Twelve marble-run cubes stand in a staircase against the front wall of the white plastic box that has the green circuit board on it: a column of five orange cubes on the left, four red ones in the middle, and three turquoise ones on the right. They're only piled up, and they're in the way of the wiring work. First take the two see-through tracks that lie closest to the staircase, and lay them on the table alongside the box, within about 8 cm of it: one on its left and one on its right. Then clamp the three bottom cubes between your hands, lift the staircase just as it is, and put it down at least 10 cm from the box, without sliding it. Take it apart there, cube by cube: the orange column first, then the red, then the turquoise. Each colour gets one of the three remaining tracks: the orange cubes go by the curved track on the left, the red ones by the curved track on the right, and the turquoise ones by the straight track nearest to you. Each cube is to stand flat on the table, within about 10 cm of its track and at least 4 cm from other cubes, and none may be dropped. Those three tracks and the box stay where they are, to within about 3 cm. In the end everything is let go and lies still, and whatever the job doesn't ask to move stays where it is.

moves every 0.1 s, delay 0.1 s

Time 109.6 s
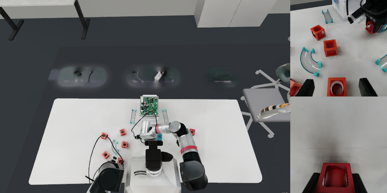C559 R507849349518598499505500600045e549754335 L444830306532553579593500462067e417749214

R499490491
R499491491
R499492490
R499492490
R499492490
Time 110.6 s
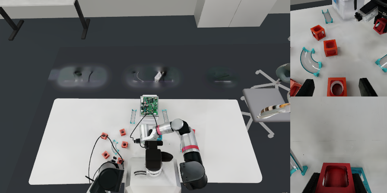C559 R506841338518598499505500600045e552748338 L444830306532553579593500462067e417749214

R500492491e498489502
R499492490e497488502
R500492490
R500493489
R500492490
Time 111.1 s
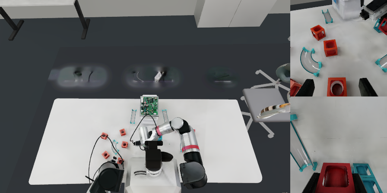C559 R506837332517598499505500600045e551744339 L444830306532553579593500462067e417749214

R499492489
R499492489
R499492490
R499492490e495489501
R499492490e494488501
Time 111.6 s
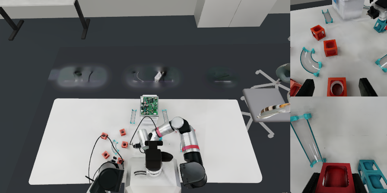C559 R506833326517598499505500600045e551742339 L444830306532553579593500462067e417749214

R500493489
R500493489
R500495493
R499498498
hold
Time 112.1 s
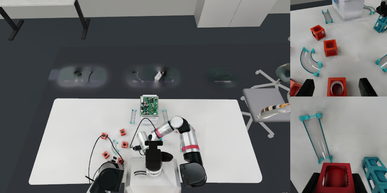C559 R506830322517598499505500600045e551739339 L444830306532553579593500462067e417749214

hold
R504502501e505503500
R516508503500502501490e521510501
R534517504499505502490e542519500
R550524501498507502490e559526495
R562528495499508501490e569529487
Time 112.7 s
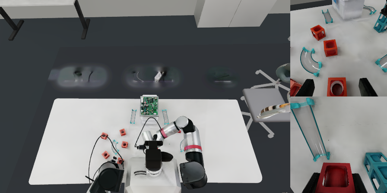C559 R516835324515599499509500600045e562744338 L444830306532553579593500462067e417749214

R569527487499509500490e571526478
R570523480499509499490e568521471
R563518477500507498490e559514468
R550511478500505497490e544508472
R531505485500503498490e526503482
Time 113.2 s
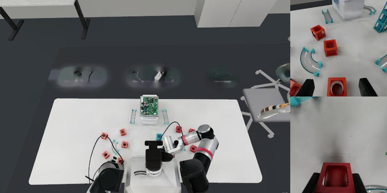C559 R549846316516599497523500597045e594754327 L444830306532553579593500462067e417749214

R511502494e510501492
R502501498
hold
hold
hold
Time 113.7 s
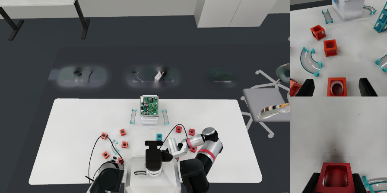C559 R554847313517598496525499597045e599755323 L444830306532553579593500462067e417749214

R500504500
R500509500
R500510500
R500508500
R500508500
R500508500
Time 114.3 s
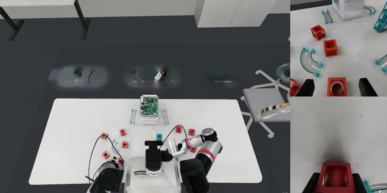C559 R554851314517598497525499597045e599757323 L444830306532553579593500462067e417749214

R500504499499500500523
R500501500500500500523
R500501500500500500516
hold
R500495499
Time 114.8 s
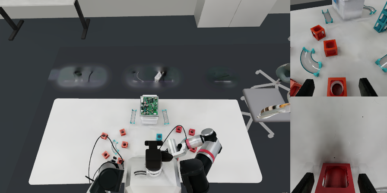C559 R554852314517598496525499597066e598758322 L444830306532553579593500462067e417749214

R500490500
R500486501
R500486501
R499487501
R499487501e499487507
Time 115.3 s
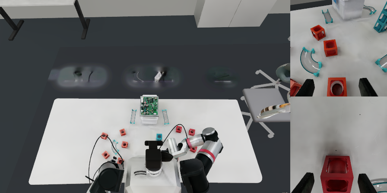C559 R554847313517598496524500597066e599755323 L444830306532553579593500462067e417749214

R499486501e498486507
R500486501
R501487501
R500486501
R500492501
